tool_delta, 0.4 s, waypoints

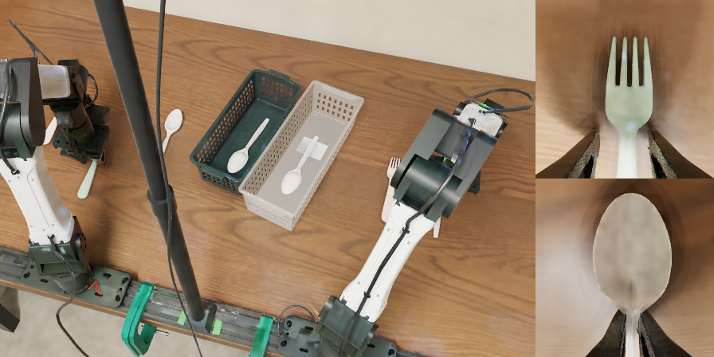R 366 963 575, -2 100 -2, 96 2 -27, 11. L -383 964 668, 0 100 0, 99 0 -14, 37. Camera 977, 0 84 54, 100 0 0

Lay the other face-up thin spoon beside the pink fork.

R504499497501502500489 L497502503500500500501
